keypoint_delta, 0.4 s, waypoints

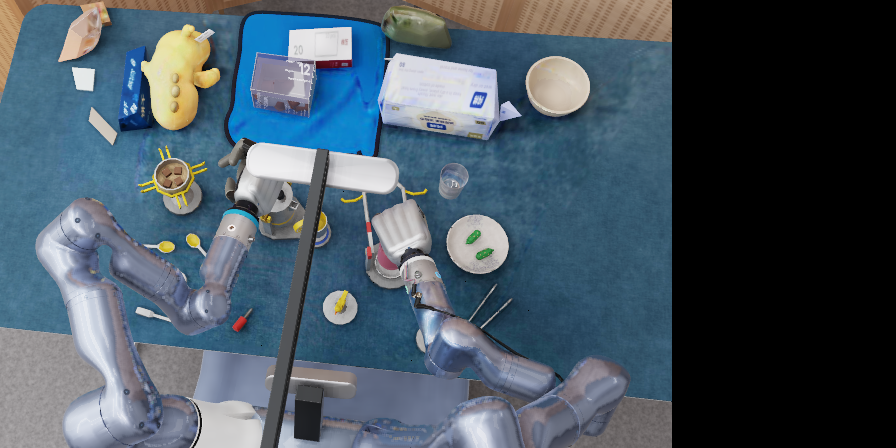R 103 1391 435, -16 98 -7, -37 0 93, 51, tips -18 92 126, -31 138 139, -27 82 75, -44 82 67, -61 88 57. L -165 1326 546, -26 94 23, 65 -1 76, 29, tips 32 93 114, 58 124 134, 54 83 87, 90 89 99, 80 91 59. Camera 1505, 0 95 32, 100 0 0

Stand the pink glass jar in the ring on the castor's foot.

R500528500484501548521501454t500500500i500500500 L500500500503500504497500497t500500500i500500500m500500500
